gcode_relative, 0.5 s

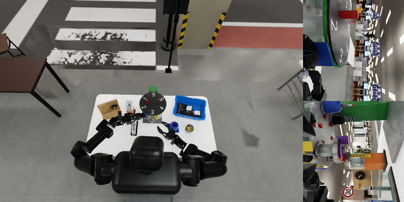R 406 -93 204, 71 70 0, -70 71 0, 48. L 450 59 284, 27 -96 -1, -96 -27 0, 0. Camera -106 -16 1473, 51 0 -86, 2 -100 1

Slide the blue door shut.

T1 G91 G1 X0.0 Y0.0 Z0.0 A0.0 B0.0 C0.0 S48.0
T2 G91 G1 X-20.2 Y-40.9 Z0.3 A-0.1 B-0.1 C19.4 S0.0
